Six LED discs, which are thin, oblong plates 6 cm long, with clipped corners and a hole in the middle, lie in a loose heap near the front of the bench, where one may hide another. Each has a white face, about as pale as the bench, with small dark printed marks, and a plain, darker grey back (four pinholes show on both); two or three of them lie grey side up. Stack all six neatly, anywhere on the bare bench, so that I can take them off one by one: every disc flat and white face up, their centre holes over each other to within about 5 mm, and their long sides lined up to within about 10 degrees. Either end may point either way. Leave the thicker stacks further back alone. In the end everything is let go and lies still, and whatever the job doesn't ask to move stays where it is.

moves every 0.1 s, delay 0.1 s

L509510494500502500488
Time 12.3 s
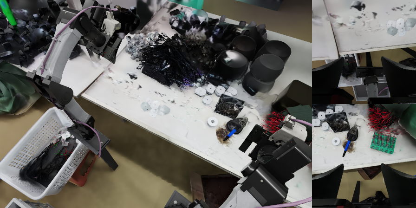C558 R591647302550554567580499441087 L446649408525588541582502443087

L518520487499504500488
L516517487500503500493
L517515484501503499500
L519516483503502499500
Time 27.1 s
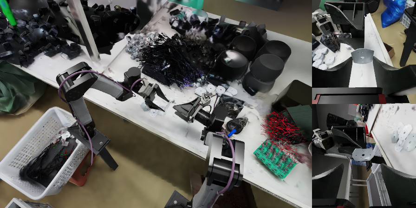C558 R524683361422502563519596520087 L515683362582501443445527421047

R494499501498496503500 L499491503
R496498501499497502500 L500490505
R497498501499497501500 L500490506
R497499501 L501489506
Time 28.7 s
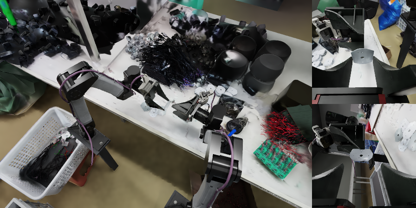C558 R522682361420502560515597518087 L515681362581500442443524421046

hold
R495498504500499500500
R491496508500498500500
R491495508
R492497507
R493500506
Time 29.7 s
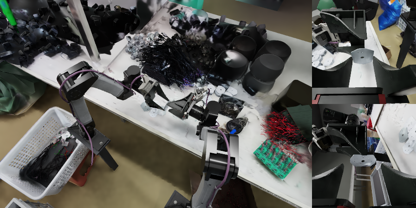C558 R516682363417502556514597518087 L515681362581500442443524421046

R495501508
R497501507
R500500505
R502499505
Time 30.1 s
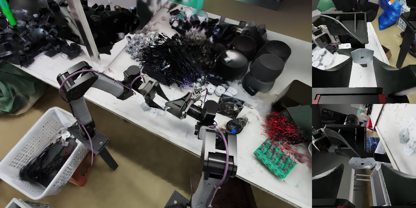C558 R514682364417502555514597518087 L515681362581500442443524421046

R502499504
R502499504
R502499504
R502499503
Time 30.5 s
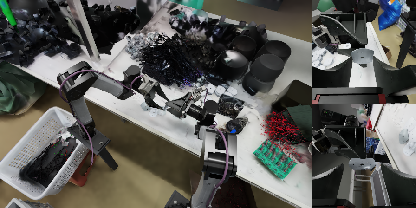C558 R515682365417502556514597518087 L515681362581500442443524421046

R501499502
hold
hold
hold
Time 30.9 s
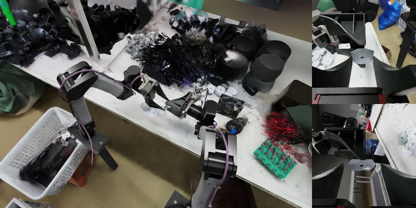C558 R515682365418502558515597518087 L515681362581500442443524421046

hold
R500499499500499500464
R500499499500499500464
R500499500500499500480
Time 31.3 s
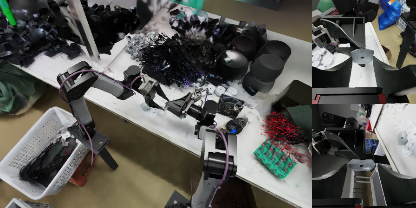C558 R515682366418502558515597518066 L515681362581500442443523421046

R500500500500499500490
R500499500500499500490
R500500500500499500491
L500500500500500500520
L500500500500500500520
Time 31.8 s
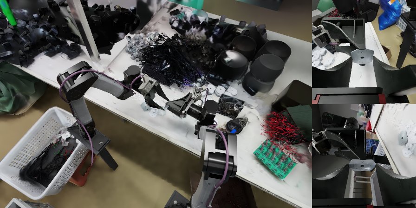C558 R515682366418502558515597518061 L515681362581500442443523421049

L500501500500500500514
R500502498
R500502498
R500502498
R506504494498502500490 L493502504502499500500
R513506490497503500490 L487503509503497499500
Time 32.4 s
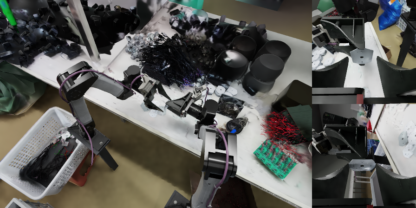C558 R515682366418501558515597518061 L515681362581500442444523421065

R515512487492508498490 L480507515510493499492
R518516485488514497490 L475515515515491500492
R515512488489516494490 L477517514522490499495
R514508494490517491490 L481517516527490498500
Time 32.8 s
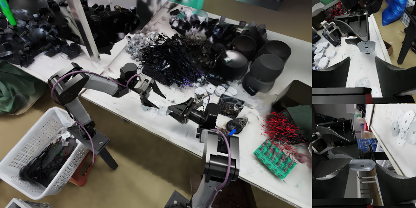C558 R518689362422511561514599500061 L508682366585506448448526418058

R513510498489516489490 L484519517528490501500
R512512499488515488490 L486521518528491504500
R510513499488514487490 L487521518528493508500
R509511501488513487490 L489519520528494510500
